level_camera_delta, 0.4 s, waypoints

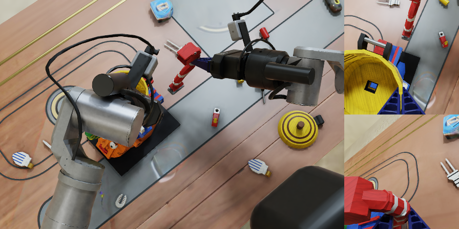R 56 1051 522, -80 44 41, 60 64 48, 18. L -59 960 375, 22 86 46, 90 0 -43, 4. Camera 1201, 0 94 34, 100 0 0

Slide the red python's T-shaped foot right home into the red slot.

R486495500507499501482 L500500500500500500496
